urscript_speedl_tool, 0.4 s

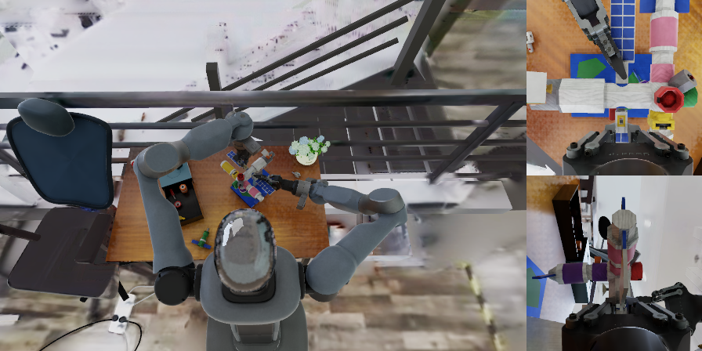R -36 1207 651, -96 -3 27, 2 -100 -1, 14. L -89 1196 704, -1 100 3, -72 1 -70, 17. Camera 1370, 0 88 48, 100 0 0

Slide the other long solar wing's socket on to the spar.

speedl(in_tool([0.000, 0.000, 0.000, 0.00, 0.00, 0.00]), a=5) # right
rq_move(255) # right
speedl(in_tool([0.013, 0.001, 0.000, 0.00, 0.00, 0.00]), a=5) # left
rq_move(255) # left
